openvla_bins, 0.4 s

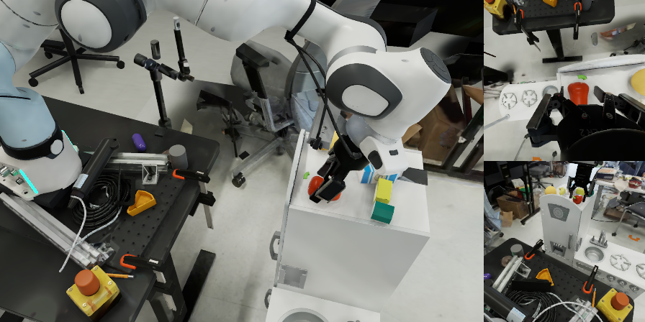R 164 55 804, -38 57 73, 34 -65 68, 76. Camera 744, 0 -70 -72

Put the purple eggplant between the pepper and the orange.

129 127 126 128 128 128 217
